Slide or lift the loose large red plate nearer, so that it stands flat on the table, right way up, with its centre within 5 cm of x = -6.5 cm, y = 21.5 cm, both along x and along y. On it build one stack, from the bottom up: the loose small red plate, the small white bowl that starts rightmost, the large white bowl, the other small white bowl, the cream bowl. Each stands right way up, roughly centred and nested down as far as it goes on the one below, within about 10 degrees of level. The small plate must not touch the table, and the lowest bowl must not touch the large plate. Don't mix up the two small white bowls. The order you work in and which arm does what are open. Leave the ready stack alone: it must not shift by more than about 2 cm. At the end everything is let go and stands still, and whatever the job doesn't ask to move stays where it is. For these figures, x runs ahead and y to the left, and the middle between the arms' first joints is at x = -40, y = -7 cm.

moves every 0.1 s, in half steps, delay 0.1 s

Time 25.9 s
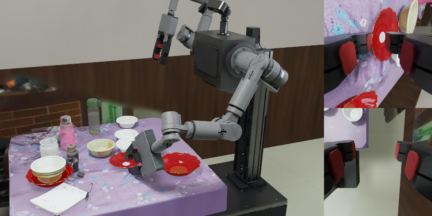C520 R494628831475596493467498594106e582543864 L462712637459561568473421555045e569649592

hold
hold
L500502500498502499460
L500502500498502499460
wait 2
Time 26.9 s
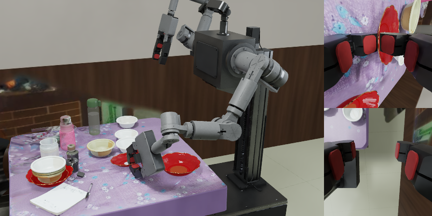C520 R494628831475596493467498594106e582543864 L463713637460562568473422556002e568648592

L497460480
L497446486
L498450493
L501460498
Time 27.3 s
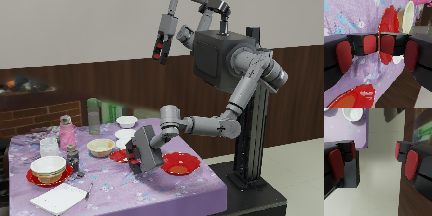C520 R494628831475596493467498594106e582543864 L463705634460562567473422556002e567645589

L500480500
L500496500
hold
hold
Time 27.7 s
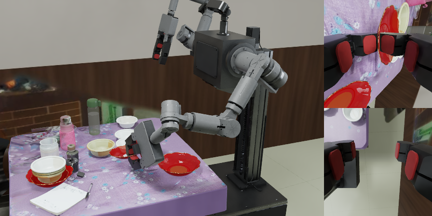C520 R494628831475596493467498594106e582543864 L462700634460562568474422556002e568644588

L523494496499504502500e511504493
L581480489495516502500e532506477
L652472481489532500500e549504460
L705476468482544498500e560500452
L726486459478548496500e565496451
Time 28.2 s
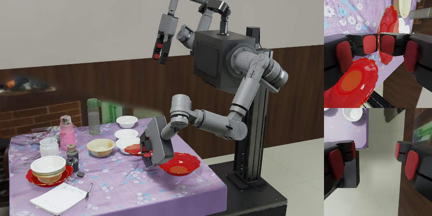C520 R494628831475596493467498594106e582543864 L491695629474567569487426567002e575645582

L703496457479542494500e559494460
L635500468484528496500e539496476
L554500486492512497500e514498490
L510500497
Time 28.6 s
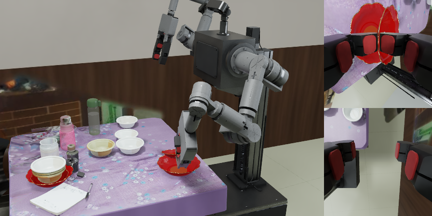C520 R494628831475596493467498594106e582543864 L520694623490575565500435576002e584644576

hold
hold
hold
L498522499e509510505
L498562499e519526513
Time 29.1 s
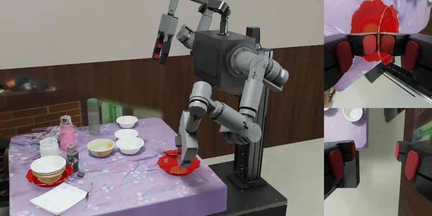C520 R494628831475596493467498594106e582543864 L520695623490575565501435576002e585645576

L502570501e522528516
L504536501e514516509
L502508501
hold
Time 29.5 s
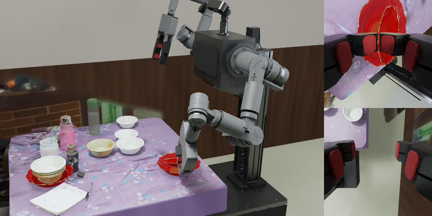C520 R494628831475596493467498594106e582543864 L521705623492576565500435576002e586648578

hold
hold
L500472500500500500540
L500444500500500500540
L500438500500500500540
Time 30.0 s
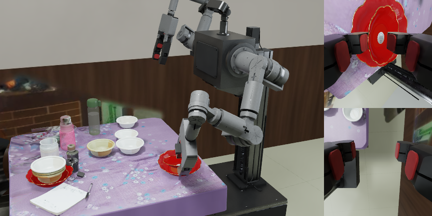C520 R494628831475596493467498594106e582543864 L521701623491575565500435576040e585646577

L499440497500500500540
L500458500500500500540
L500476500500500500529
L500488500500500500509e509490488
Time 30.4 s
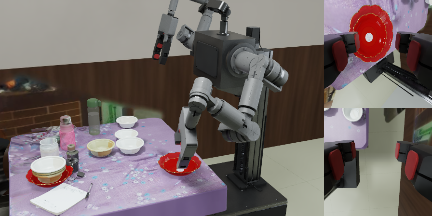C520 R494628831475596493467498594106e582543864 L520690623491575565501435576103e582642575

Le510494489
hold
hold
hold
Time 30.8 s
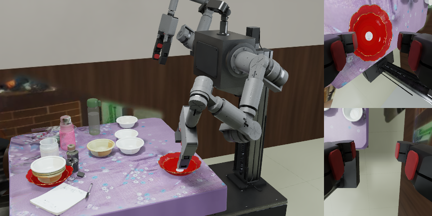C520 R494628831475596493467498594106e582543864 L520689623491575565500435576106e582640574

L486502503501496498500e493498502
L448504513499486491500e465488509
L402508524494476481500e430470517
L366514528487468476500e402450524
L348516519478462477500e391432535
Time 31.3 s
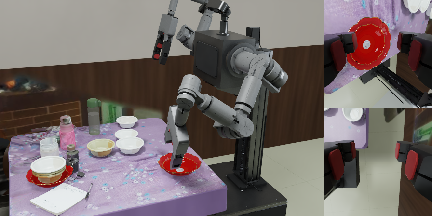C520 R494628831475596493467498594106e582543864 L506691627491578562483438576106e573636576

L342514500469460480500e391416543
L346506478460460487500e399404548
L359490461458464498500e418408549
L386478456464472504500e444424541
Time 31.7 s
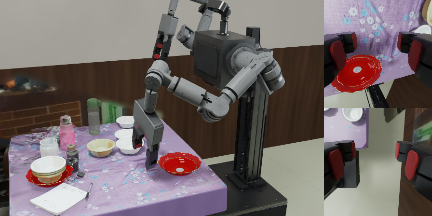C520 R494628831475596493467498594106e582543864 L470693624485593534451463579106e551618586

L431480468477482504500e469452527
L474490484490492503500e490482509
L495498496
hold
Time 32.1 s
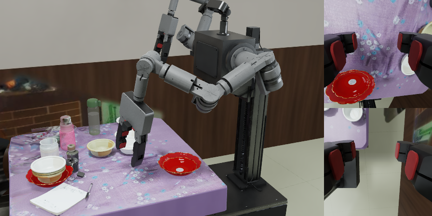C520 R494628831475596493467498594106e582543864 L461690620480595523445470578106e545610590

hold
hold
R496500499e496498499
R486502497e488488498
R477504494501504498500e474478495
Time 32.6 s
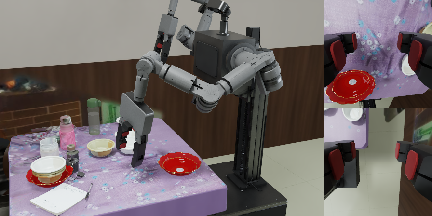C520 R493629831475597493467498594106e581542864 L461690620481595523445470578106e545610590

R464508489501506496500e458466493
R453514483501506496500e444460490
R443518475501508496500e435458487
R436526470501508496500e421456484
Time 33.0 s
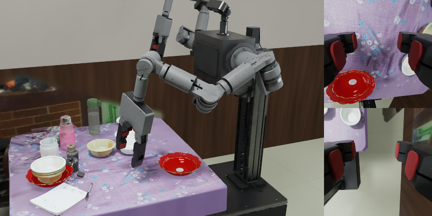C520 R485630828477597496471497596106e571536862 L461690620481595523445470578106e545610590

R432536465499508496500e411458482
R430546458498510493500e399462478
R430558451496512492500e389468477
R434570446495512492500e386478475
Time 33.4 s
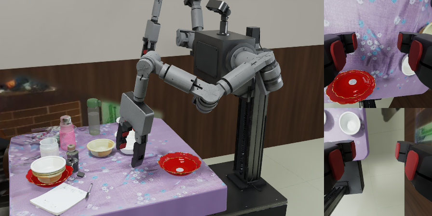C520 R468640819481598496479499598106e549527857 L461690620481595523445470578106e545610590

R440578442493512491500e384490475
R445586440491514490500e381500476
R452594440491516490500e382510474
R460600441491516488500e386520475
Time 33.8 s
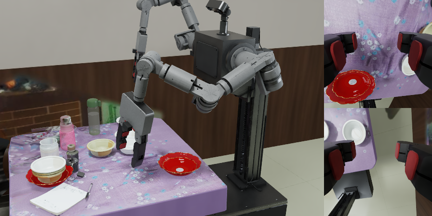C520 R457656807486599492488506599106e528526853 L461690620481595523445470578106e545610590

R469600444491518488500e391530477
R477600447491518490500e402538481
R484596451491518490500e413542483
R491590461491518490500e423544485
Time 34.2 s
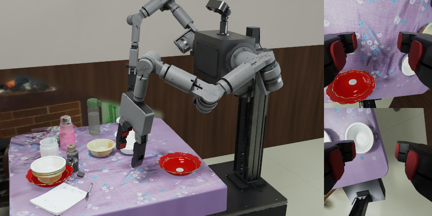C520 R450679794493599486503514599106e504533848 L461690620481595523445470578106e545610590

R495582466493516491500e434542489
R498570471495516492500e444540490
R499558478496514494500e458534493
R503542486498508495500e472524496
